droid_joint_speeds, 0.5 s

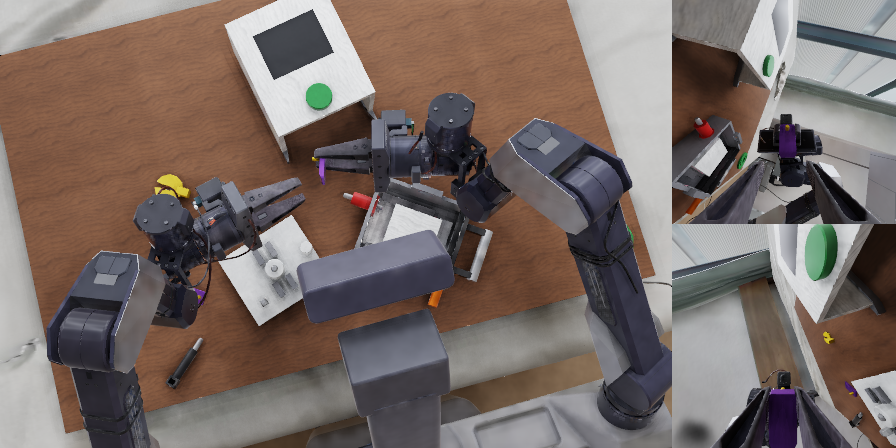R joints 26 118 -50 -71 47 84, 393 -20 215, 27 96 -8, -31 1 -95, 22. L joints -24 114 -40 -78 -52 -84, 359 36 226, 22 -97 -8, 31 0 95, 40. Camera 136 39 1342, 15 -4 -99, -28 -96 0

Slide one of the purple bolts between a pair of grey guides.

[0.00, 0.00, 0.00, 0.00, 0.00, 0.00, 1.00, -0.10, 0.06, -0.15, 0.11, 0.07, 0.02, 0.57]
